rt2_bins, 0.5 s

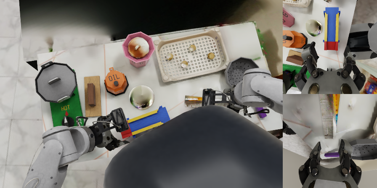R 189 -355 49, 0 0 -100, 84 -54 0, 61. L 273 50 112, -5 -68 -74, -100 7 -1, 86. Camera 181 19 1011, 19 -9 -98, -44 -90 0

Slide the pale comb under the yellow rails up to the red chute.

0 127 128 127 128 128 128 128 127 125 127 129 128 123 76
